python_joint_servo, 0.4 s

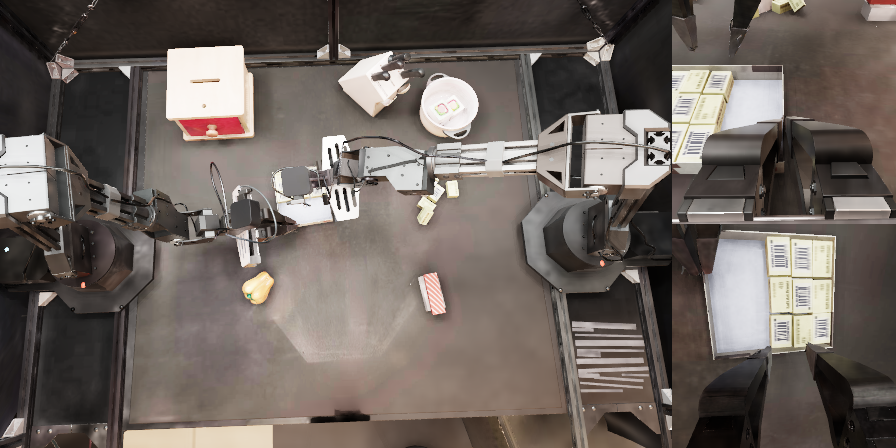R joints -11 23 7 -9 38 -16, 123 27 53, 15 35 -92, 97 14 21, 27. L joints 10 14 66 4 -53 1, 53 95 28, 10 -90 -42, -99 -11 1, 1. Camera -146 15 917, 22 -1 -98, -4 -100 0
right.servo_j([-0.195, 0.394, 0.125, -0.161, 0.663, -0.276])
right.gripper.move(0.027)
left.servo_j([0.170, 0.241, 1.151, 0.077, -0.928, 0.010])
left.gripper.move(0.001)

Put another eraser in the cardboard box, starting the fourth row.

right.servo_j([-0.301, 0.261, 0.304, 0.070, 0.656, -0.804])
right.gripper.move(0.026)
left.gripper.move(0.000)
